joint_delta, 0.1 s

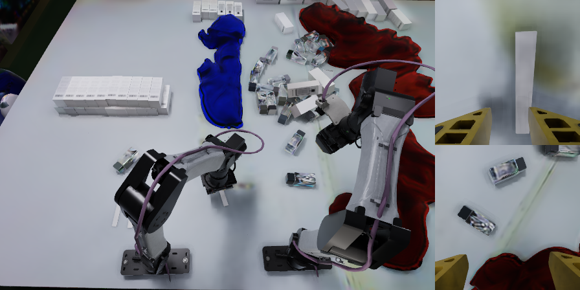R joints -22 80 91 -81 -6 -53, 272 -298 269, 35 -2 -93, 50 -84 21, 65. L joints -41 101 61 -51 0 -56, 219 20 36, -2 1 -100, 26 -97 -1, 29. Camera -109 31 867, 52 -1 -86, -2 -100 0

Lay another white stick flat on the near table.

R500500500500500500499 L566406474436498585501
